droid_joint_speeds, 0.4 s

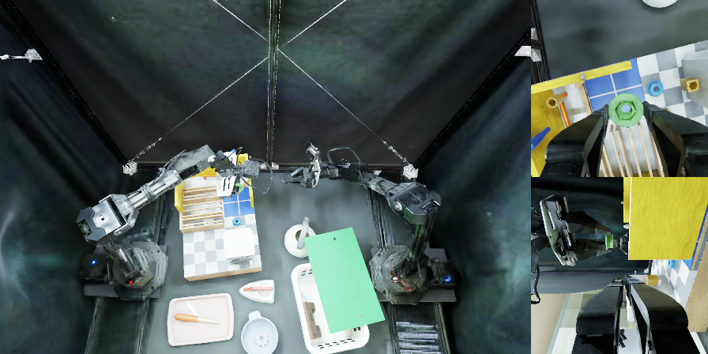R joints -59 20 23 106 75 -47, 279 -55 219, -17 99 1, 2 2 -100, 0. L joints 39 5 -6 -13 77 41, 233 108 249, -3 -34 -94, -100 5 1, 32. Camera -218 11 1244, 44 0 -90, 2 -100 0

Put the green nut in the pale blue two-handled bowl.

[0.00, 0.00, 0.00, 0.00, 0.00, 0.00, 1.00, -0.34, -0.16, 0.18, 0.09, -0.11, -0.37, 1.00]
